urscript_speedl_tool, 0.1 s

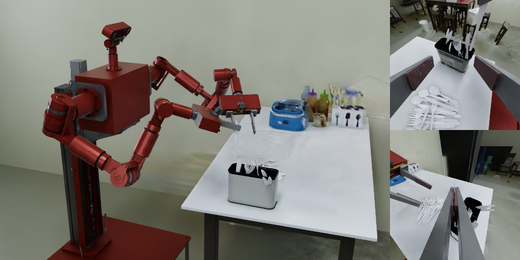R 157 582 1620, 92 35 20, 21 1 -98, 0. L 199 636 1734, 10 57 -81, -99 0 -12, 70. Base. Camera 870, 0 34 94, 100 0 0

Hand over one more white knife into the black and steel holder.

speedl(in_tool([-0.016, -0.026, 0.020, 0.02, 0.14, -0.03]), a=5) # right
rq_move(255) # right
speedl(in_tool([0.000, 0.000, 0.000, 0.00, 0.00, 0.00]), a=5) # left
rq_move(65) # left
set_base([0.000, 0.000, 0.00])
